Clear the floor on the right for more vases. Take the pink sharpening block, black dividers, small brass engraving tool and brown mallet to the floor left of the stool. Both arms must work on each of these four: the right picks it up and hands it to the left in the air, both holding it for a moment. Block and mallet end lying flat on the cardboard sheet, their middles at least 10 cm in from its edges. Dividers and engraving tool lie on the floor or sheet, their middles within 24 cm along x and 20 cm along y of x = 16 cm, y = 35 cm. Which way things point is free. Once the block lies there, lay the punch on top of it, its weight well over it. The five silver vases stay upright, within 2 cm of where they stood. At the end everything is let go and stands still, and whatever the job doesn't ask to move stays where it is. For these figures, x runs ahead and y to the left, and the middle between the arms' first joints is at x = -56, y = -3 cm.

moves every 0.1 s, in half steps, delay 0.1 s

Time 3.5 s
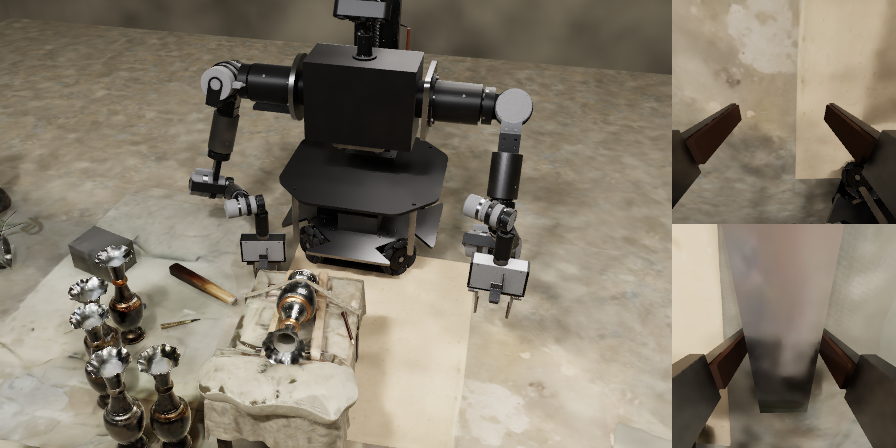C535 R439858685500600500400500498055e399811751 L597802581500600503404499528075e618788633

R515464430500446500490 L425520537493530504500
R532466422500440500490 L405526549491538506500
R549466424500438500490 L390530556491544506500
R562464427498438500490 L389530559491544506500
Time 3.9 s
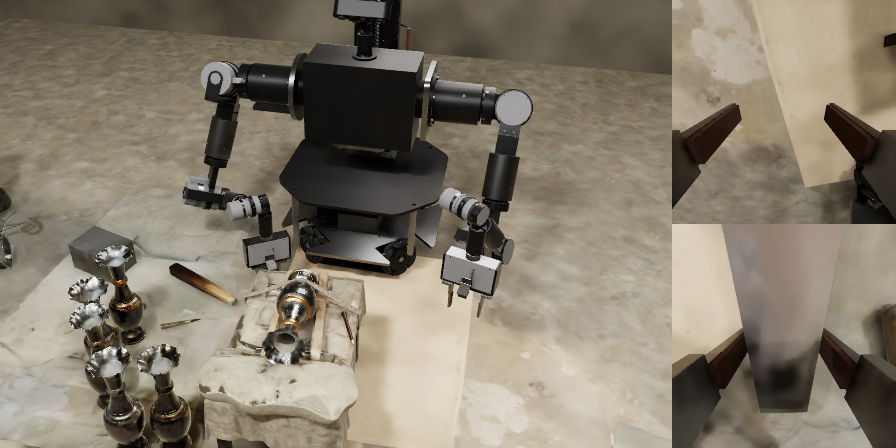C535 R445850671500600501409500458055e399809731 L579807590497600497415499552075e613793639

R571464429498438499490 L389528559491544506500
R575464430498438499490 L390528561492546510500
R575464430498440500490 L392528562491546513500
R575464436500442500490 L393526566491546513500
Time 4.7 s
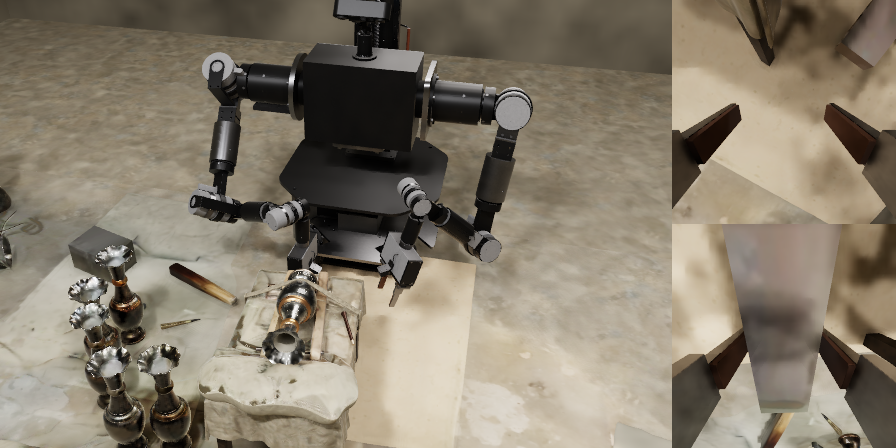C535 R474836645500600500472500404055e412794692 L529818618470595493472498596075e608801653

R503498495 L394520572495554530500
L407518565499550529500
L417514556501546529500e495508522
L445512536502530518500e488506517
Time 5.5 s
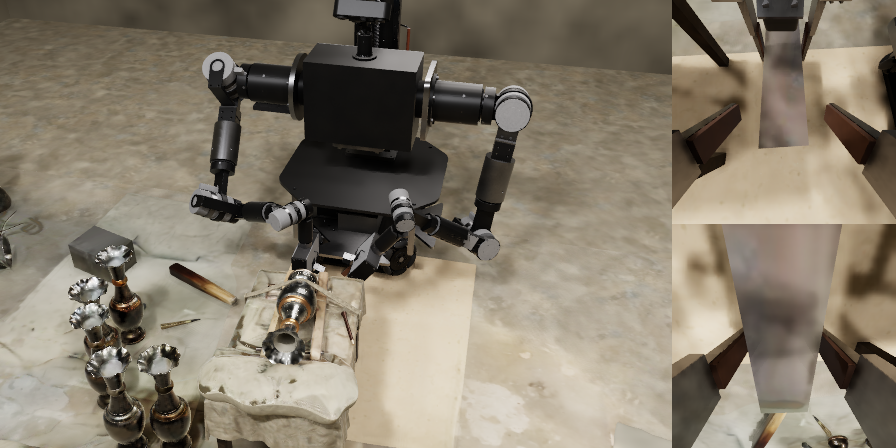C535 R475836643500600500476500403055e414792690 L500822637443581515524500597075e609804659

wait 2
L490518502
L479534507500498500500
L471542509
L468548510
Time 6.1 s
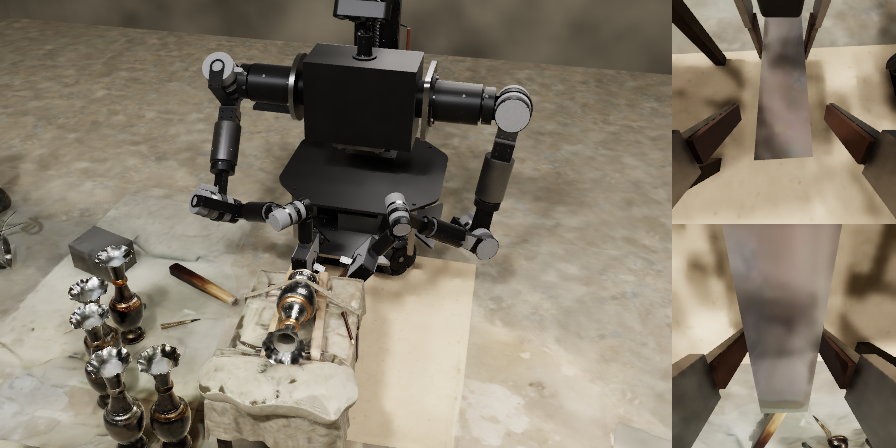C535 R475836643500600500476500403055e414792690 L497827638442581514523500597075e608804661

L475538508
L483526506
L490514502500498500460e489504515
L498506500500498500460e493502512
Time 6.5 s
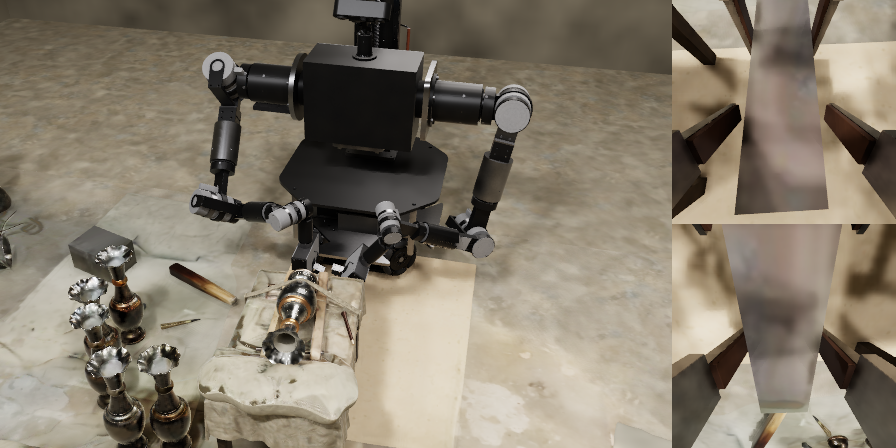C535 R475836643500600500476500403055e414792690 L492835639442581514523500597066e606805664

L498500500500500500460
L500500500500500500460
L500500500500500500460
hold
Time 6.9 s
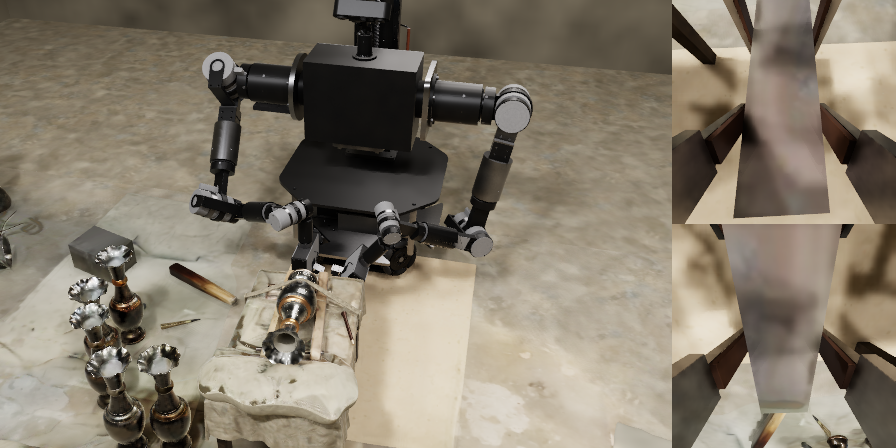C535 R475836643500600500476500403055e414792690 L492835639442581514523500597058e605805665

R500498502500502500520
R500496502500502500520
R500498500500498500512
R498498500
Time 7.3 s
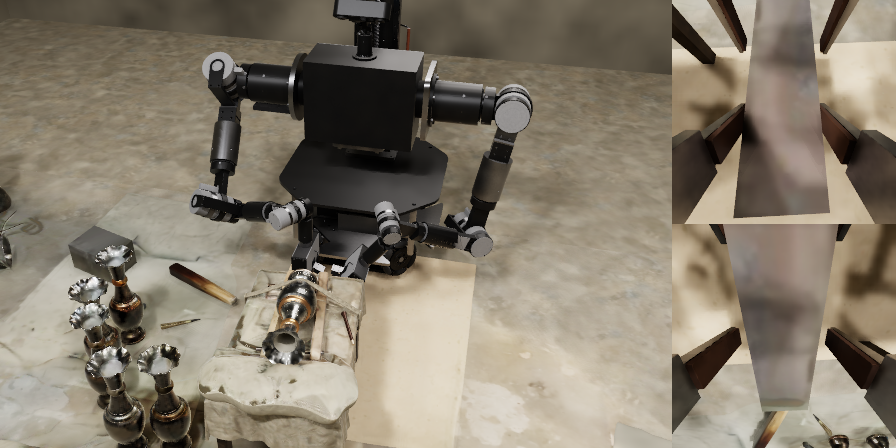C535 R476835643500600500475500403075e414792690 L492835639443581514523500597058e606805665

R490478501500506498500 L525502494
R484458500500514498500 L550502487
R458470496499536496500 L583510479500496500490
R433488494496556493500 L608514471500494500490
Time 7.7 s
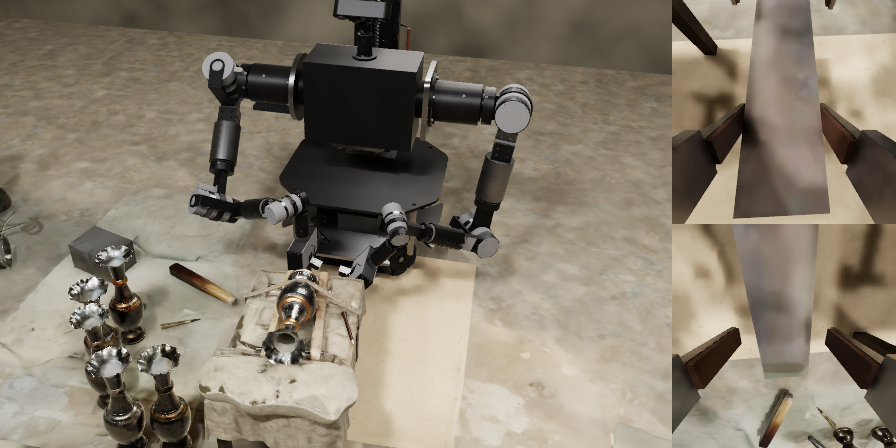C535 R472830643502600499466500406075e412792690 L500835637442581513522500598058e612806665

R422506495496560493460 L615520467500494498490
R420514495496562493460 L617522464500492500490
R419516498495564495481 L616522460502490500490
R419518498495562495494 L615522459501490498490
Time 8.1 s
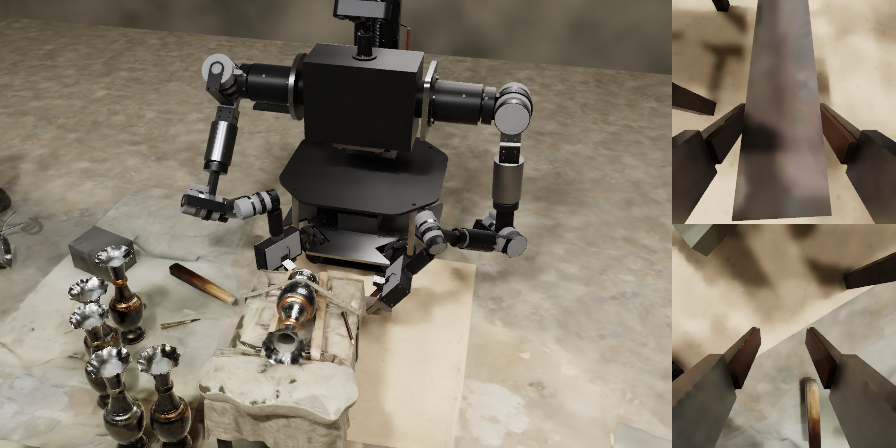C535 R456830641506600494426500433038e404798700 L525839630441580510516499599058e634807668

R421518497493562496500 L613520451500490500490
R421518497493562498500 L610520445500488500490
R419516500493562498500 L602520431500482498490e563486513
R419516500491562498500 L592518421500478500490e546486511
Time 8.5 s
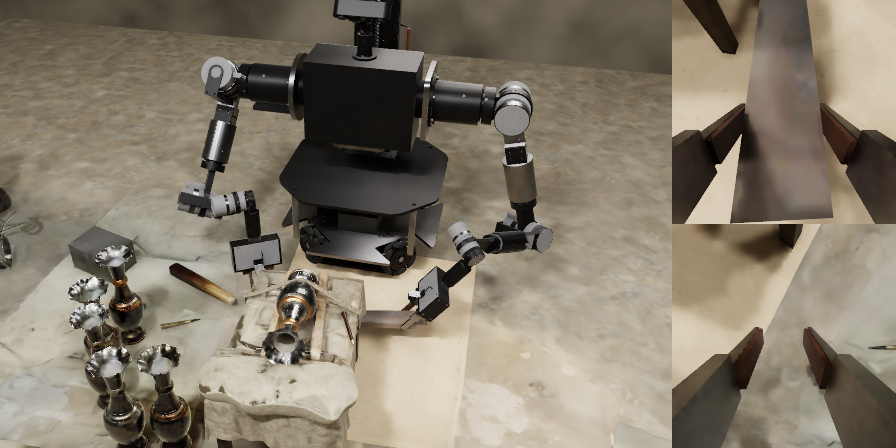C535 R438834640504599485403500476035e399803712 L549843618441581505507499600058e652804670

R421518497492562500500 L560516402500472500490
R421518497494562501500 L535516386500468498490
R421516499494562501500 L505512381500466500490
R421516499492562502500 L486510378500466500490
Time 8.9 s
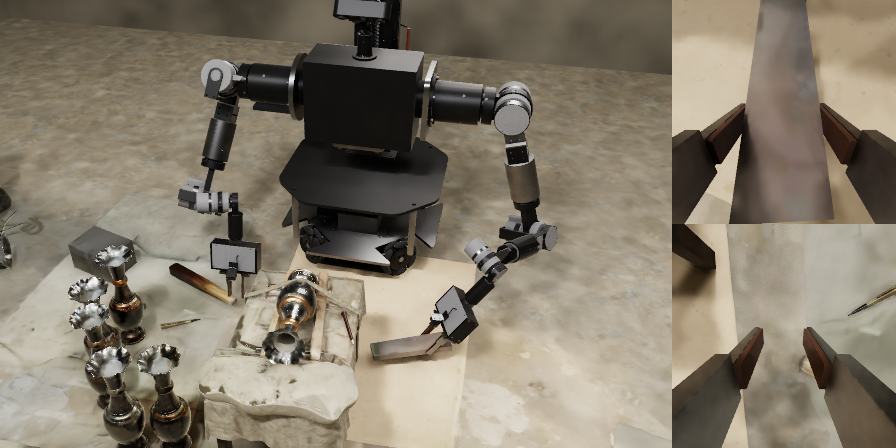C535 R420837639495598479403500525035e398806721 L561847595442581491484499599058e654803668

R421516499493562504500 L476510382498468500490
R421516499493562506500 L470512390498470500490
R421516497493562506500 L477520425500480500490
R421516499495562505500 L484524454500488500490
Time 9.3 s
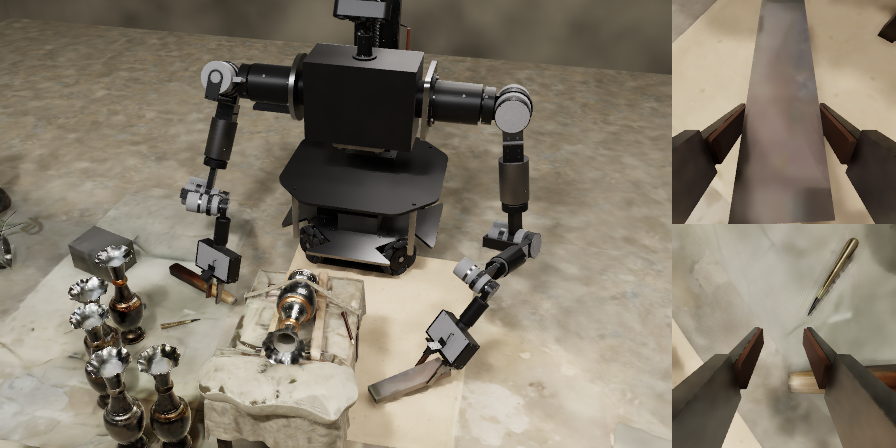C535 R402840638480596479427500568035e400807726 L556851571446581478461500592058e641803659

R432514499497556505500 L491526473500494500490
R440512499497548505500 L495522487500498500490
R459508500499532504500 L499520494
R475504500499520504500 L499522496
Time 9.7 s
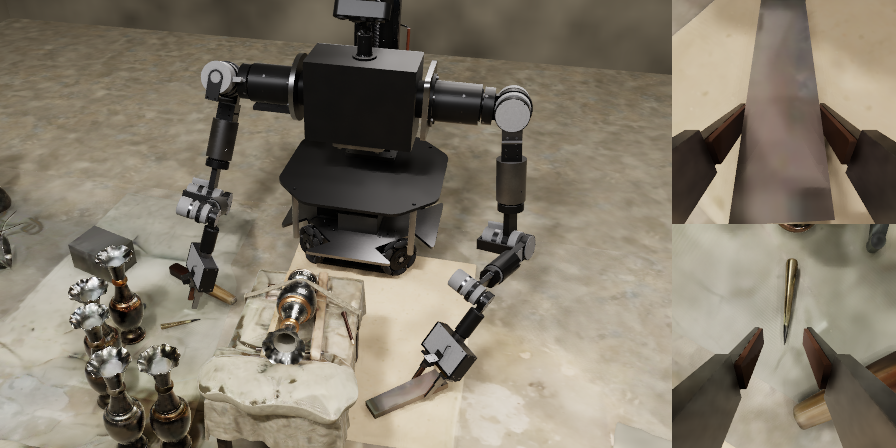C535 R388843637470594486460500591035e402807724 L554856565447581475457500590058e636803657

R487502499499510502500 L500514498500498500517
L500504500500498500517
L500502500500500500510
hold
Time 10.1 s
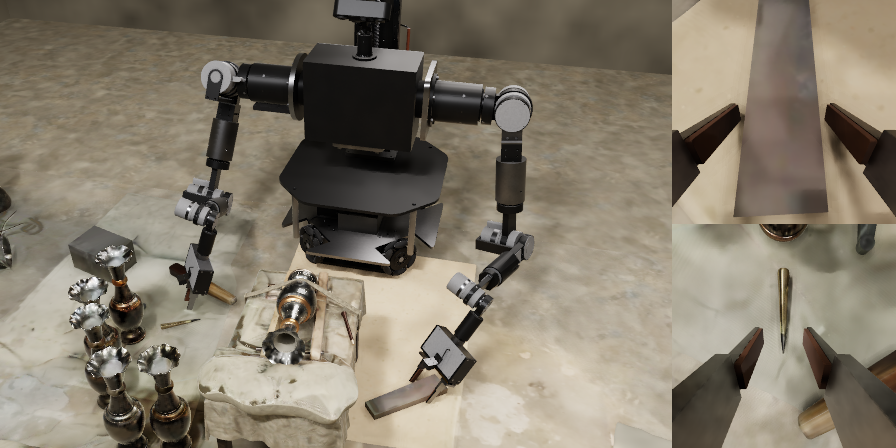C535 R385844637467594488466500594035e402807723 L554858565447581475456500590076e636803658

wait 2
R489526497 L514474507
R480554493 L528448514
R478562495 L530442513
R478564493 L528442512
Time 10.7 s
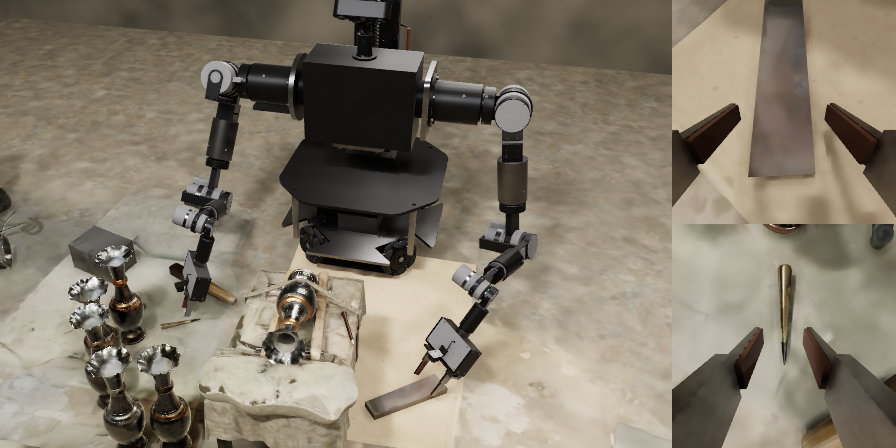C535 R383851636467594487465501594035e402807725 L558851567447581475457500590076e639803658

R484546496 L516470506
R490528501 L504494501
R494514501502498500466
R498504500502498500466
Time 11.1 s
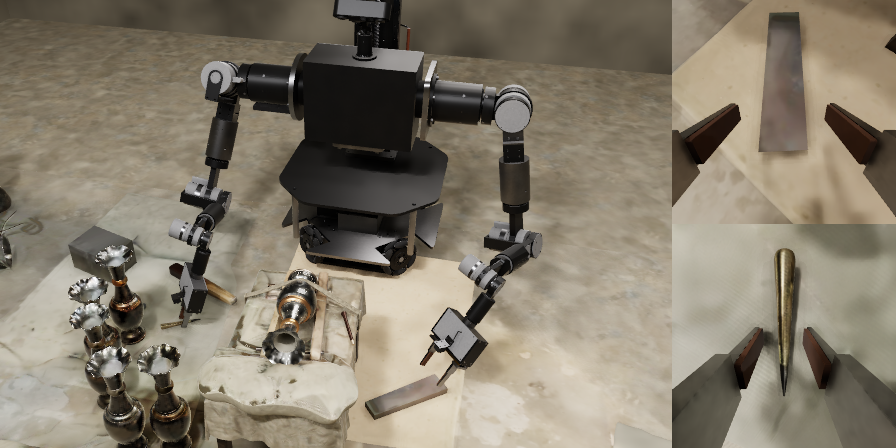C535 R380860635468594488465500594023e401807726 L561845568447581475457500590076e642802659

R500502498500500500490
R500502500500500500490
R500500502500500500490
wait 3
R513478501500492500490 L489494515500504500465
